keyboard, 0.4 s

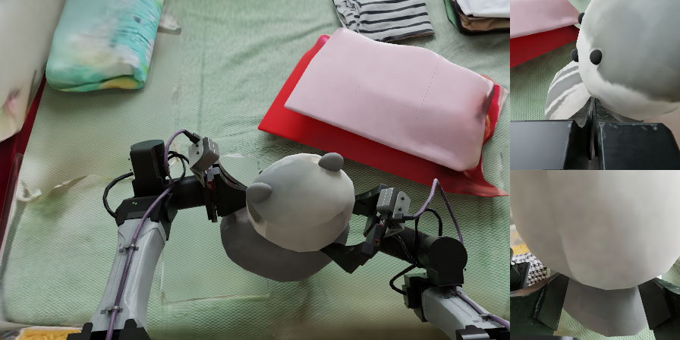R 49 733 277, -91 -16 37, 36 10 93, 87. L -85 700 326, 98 11 17, 20 -34 -92, 0. Camera 960, -10 87 47, 99 12 0

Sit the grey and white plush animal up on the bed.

R> a3 r10 w10 i3 q1 l1 L> d2 r7 w7 k1
